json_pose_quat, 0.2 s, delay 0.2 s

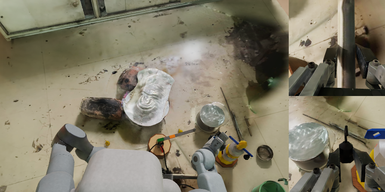R 402 -464 227, 59 -54 -61, -67 -74 1, 21. L 188 -197 131, 18 -64 -75, -98 -3 -21, 26. Camera -7 -37 1476, 45 1 -89, 5 -100 2
{"right": {"position": [0.402, -0.464, 0.227], "rotation": [0.162, 0.837, -0.321, 0.412], "gripper": 0.021}, "left": {"position": [0.188, -0.197, 0.131], "rotation": [0.164, 0.646, -0.676, 0.314], "gripper": 0.026}}

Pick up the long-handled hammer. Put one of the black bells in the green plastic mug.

{"right": {"position": [0.303, -0.460, 0.232], "rotation": [0.143, 0.820, -0.426, 0.353], "gripper": 0.000}, "left": {"position": [0.176, -0.225, 0.190], "rotation": [0.155, 0.465, -0.741, 0.459], "gripper": 0.000}}
